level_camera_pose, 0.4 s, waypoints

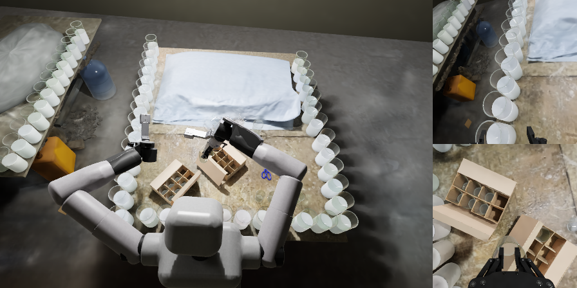R -39 1052 580, -33 94 8, 27 2 96, 17. L -370 1035 629, -42 71 56, 91 37 21, 70. Camera 1320, 2 85 52, 100 -2 0
R490763395467594508527502596017 L407759407458571556591537521070

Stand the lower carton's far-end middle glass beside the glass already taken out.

R495758394467594510528500596035
